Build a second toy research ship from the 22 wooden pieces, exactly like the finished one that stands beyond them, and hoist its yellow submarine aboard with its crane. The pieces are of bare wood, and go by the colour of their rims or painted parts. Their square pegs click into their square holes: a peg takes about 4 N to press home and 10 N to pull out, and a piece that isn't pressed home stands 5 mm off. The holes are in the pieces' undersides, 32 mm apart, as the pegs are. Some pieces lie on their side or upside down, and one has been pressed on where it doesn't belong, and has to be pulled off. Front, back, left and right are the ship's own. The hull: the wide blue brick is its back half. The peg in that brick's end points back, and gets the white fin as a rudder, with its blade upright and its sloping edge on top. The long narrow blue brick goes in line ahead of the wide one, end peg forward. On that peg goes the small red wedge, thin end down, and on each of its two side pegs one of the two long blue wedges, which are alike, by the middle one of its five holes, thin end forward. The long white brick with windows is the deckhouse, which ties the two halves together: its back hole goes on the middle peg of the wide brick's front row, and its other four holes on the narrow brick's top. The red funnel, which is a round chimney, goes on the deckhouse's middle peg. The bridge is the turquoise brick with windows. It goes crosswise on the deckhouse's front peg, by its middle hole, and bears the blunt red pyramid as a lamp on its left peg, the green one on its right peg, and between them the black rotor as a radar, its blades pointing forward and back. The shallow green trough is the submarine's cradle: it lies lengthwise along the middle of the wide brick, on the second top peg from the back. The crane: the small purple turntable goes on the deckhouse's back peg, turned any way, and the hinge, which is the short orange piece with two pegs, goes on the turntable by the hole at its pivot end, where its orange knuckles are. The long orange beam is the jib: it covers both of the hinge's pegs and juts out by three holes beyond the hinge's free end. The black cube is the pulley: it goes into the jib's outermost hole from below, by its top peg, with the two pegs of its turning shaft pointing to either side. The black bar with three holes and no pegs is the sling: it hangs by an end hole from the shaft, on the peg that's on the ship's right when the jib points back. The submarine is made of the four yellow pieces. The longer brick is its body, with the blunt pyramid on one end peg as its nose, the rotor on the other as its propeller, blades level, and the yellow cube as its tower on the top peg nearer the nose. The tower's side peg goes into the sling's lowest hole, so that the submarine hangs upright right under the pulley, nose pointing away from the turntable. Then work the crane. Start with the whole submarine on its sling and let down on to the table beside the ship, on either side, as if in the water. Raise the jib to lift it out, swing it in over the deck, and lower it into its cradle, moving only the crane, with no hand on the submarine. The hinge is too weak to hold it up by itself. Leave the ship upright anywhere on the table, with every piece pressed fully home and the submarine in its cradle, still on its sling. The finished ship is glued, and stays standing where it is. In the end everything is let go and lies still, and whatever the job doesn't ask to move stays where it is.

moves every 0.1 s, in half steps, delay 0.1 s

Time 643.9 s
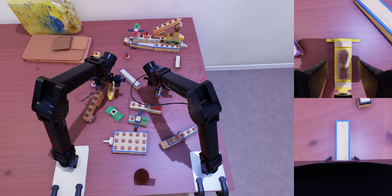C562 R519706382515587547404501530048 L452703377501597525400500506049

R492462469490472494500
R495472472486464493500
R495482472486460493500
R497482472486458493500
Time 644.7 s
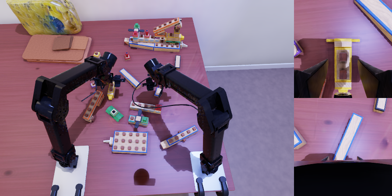C562 R517698373504592540401510488060 L452703377501597525400500506049

R495490464486456493500
R495490462486458493500
R495490462486458493500
R494490460486456493500
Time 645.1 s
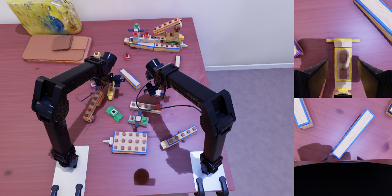C562 R517696366500595532409513460060 L452703377501597525400500506049

R492490461486456493500
R492488461486456495500
R495488462486456495500
R493486463486456495500
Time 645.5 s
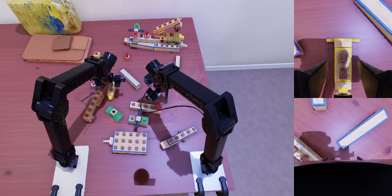C562 R516695360498597524424514437060 L452703377501597525400500506049

R493486463486456495500
R495486462484458496500
R494486460484458496500
R494488458484456496500
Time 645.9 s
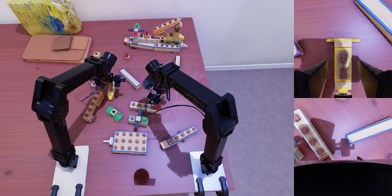C562 R516693355498599515442511419060 L452703377501597525400500506049

R494488458484456496500
R494488460484456496500
R495490462484458496500
R495494464484462496500
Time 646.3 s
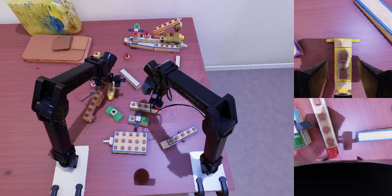C562 R515691349500600507466507406060 L452703377501597525400500506049

R495496470487472497500
R495502479490482501500
R496510484492488502500
R497514486492490502500
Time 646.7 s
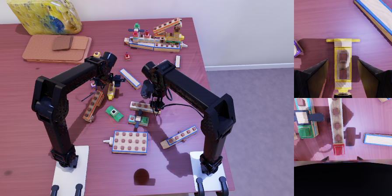C562 R515691346502600503479504402060 L452703377501597525400500506049

R495516489492490502500
R493514489494490501500
R496508491495492503500
R496504493495496503500
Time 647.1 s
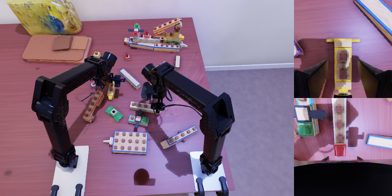C562 R515694346502600502483502401061 L452703377501597525400500506049

R496500491495498503500
R496500491
R496500491
R494500493
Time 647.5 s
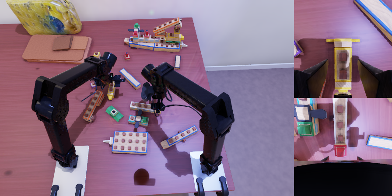C562 R515694345502600501484501401061 L452703377501597525400500506049

R497498495
R499498496
hold
hold
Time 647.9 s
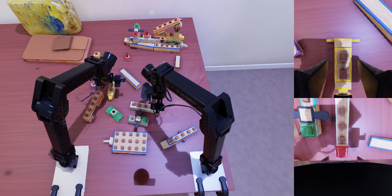C562 R514694345501600500484500401061 L452703377501597525400500506049

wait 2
R500518500
R500532498
R498532500
R497526503
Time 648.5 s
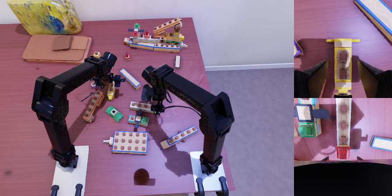C562 R515698344501600499484499401061 L452703377501597525400500506049

R497524503
R498524500
R498520500
R498516500
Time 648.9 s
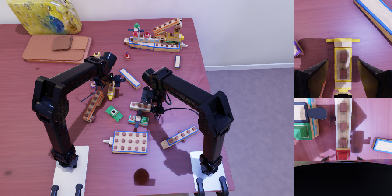C562 R515701344501600499484499401061 L452703377501597525400500506049

R498516500
R498516500
R498516500
R498510500
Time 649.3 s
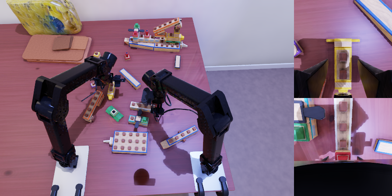C562 R515704344501600499484500401061 L452703377501597525400500506049

R498506500
R498502500502500501460
R500502500500500500460
R500500500500500500460
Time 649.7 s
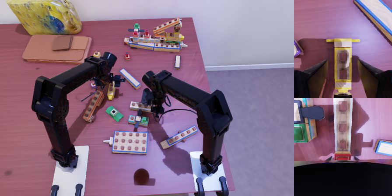C562 R515705344501600500484500401031 L452703377501597525400500506049

R498500500500500500469
R498500500502500500470
R498500500502500501470
hold
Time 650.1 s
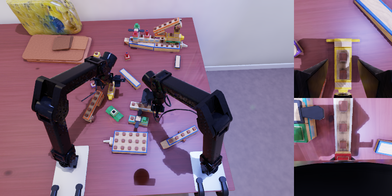C562 R515705344501600500484500401031 L452703377501597525400500506049

hold
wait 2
R500484502
R500466502
R502454500
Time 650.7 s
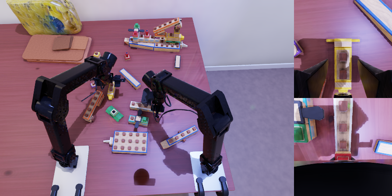C562 R514703345500600501484501401031 L452703377501597525400500506049

R503454497
R505456495
R503456495
R503472497
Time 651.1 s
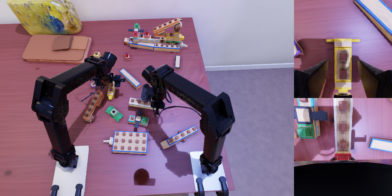C562 R514694345500600501484501401031 L452703377501597525400500506049

R503488497
R503498497
hold
hold
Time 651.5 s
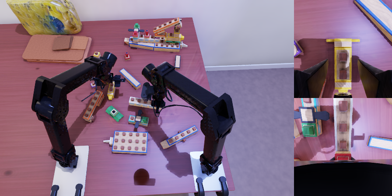C562 R514693345500600501484501401031 L452703377501597525400500506049

R498480500503498503490 L502490493494498493511
R496462501506496509490 L502482485490494486511
R483458498516494521490 L504468474483490475505
R472468495520492530490 L507460469478486469500
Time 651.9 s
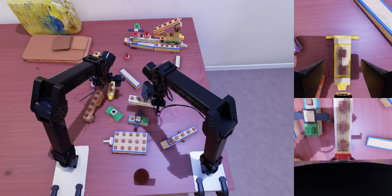C562 R514688344495600505485505401031 L452700375508598520400507502060

R460476498523490533490 L510458465475486465500
R454478499525490535490 L509458461475486465500
R453476502525490535490 L511456460475486467500
R453472502526492537490 L511454462475486467500
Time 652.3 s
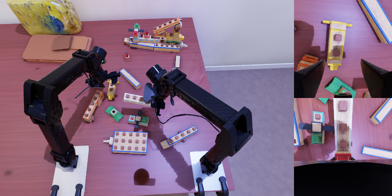C562 R508684343475595519488517402031 L453692368527596507404527490060

R453472502526492537490 L511456462473486466500
R453470504526492537490 L509456461473486466500
R452468504526492537490 L511454460475486465500
R451466502526492539490 L511450462475486465500
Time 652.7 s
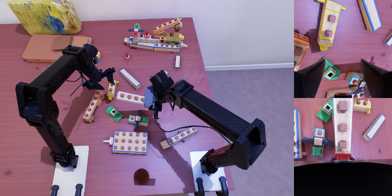C562 R501680342456584531489530405031 L454685362546589496414544475060

R451464502528492538490 L511450462475486465500
R453462502528492538490 L511452462475486465500
R453460502528492538490 L511452462474486463500
R453458502527490541490 L511454460472486464500
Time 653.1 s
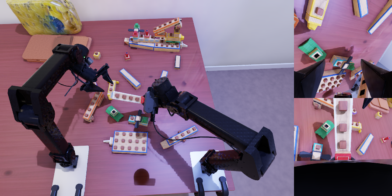C562 R494676341438567541487542410031 L456676356565576490428557461060

R453458502527490541490 L511452460472486464500
R455456501529492540490 L511450460474486463500
R457452501529492540490 L509450463474486463500
R458452498528492538490 L510452465475486465500
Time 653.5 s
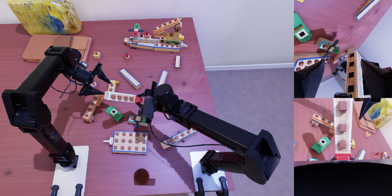C562 R487672340424546545482552417031 L457668350580558486445563445060

R471460501519494528490 L508466475483492475500
R476464502517496525490 L507468480486494479500
R477468500517496525490 L505468480486492479500
R477470498517496525490 L505468478484492479500
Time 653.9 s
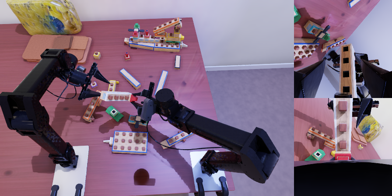C562 R482668340417530547477558422031 L458662346588546486457563436060

R481472499513496519490 L506474484487494483500
R484472500511496518490 L510484489492496485500
R485476500511496518490 L515490492495496489500
R485476500511498518490 L517492494493496489500
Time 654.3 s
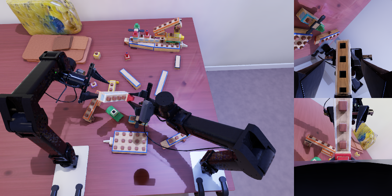C562 R479666339413519546474561425031 L459660344591539486463563432060

R485474498513498517490 L517492494493496489500
R487474497513498519490 L517492494493496489500
R492480500510498516490 L514492497496496493500
R497482503505500511490 L508492498497498495500
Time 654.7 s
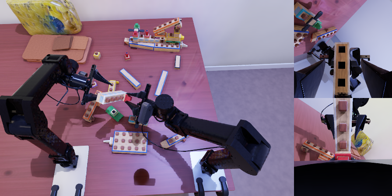C562 R477664339411510545471563428031 L462660343593535487467563429060

R498484500502500508490 L504492499
R500488502 L502494500
R500488502 L502492500
R500488502 L502492500
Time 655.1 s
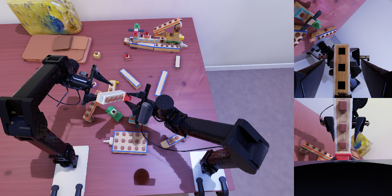C562 R477663339411508545470563428031 L462660343593534487467562429060

R500492500 L502494500
R500496500
hold
hold
